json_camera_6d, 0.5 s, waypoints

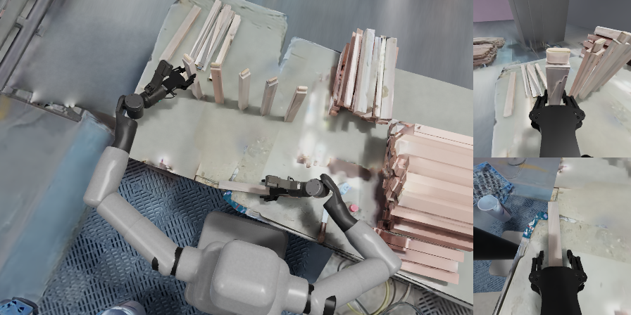R 112 130 1409, -70 6 71, 13 -97 21, 61. L -180 -325 1309, 66 -57 48, 71 69 -15, 36. Camera 1447, 0 -22 -98
{"right": {"position": [0.112, 0.130, 1.409], "rotation": [-0.702, -0.238, -0.671, 0.127, -0.969, 0.211], "gripper": 0.061}, "left": {"position": [-0.180, -0.325, 1.309], "rotation": [0.246, -0.436, -0.865, 0.706, 0.693, -0.148], "gripper": 0.036}}

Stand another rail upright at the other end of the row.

{"right": {"position": [0.104, 0.134, 1.429], "rotation": [-0.702, -0.244, -0.669, 0.127, -0.967, 0.220], "gripper": 0.019}, "left": {"position": [-0.182, -0.322, 1.320], "rotation": [0.245, -0.443, -0.862, 0.708, 0.690, -0.153], "gripper": 0.061}}
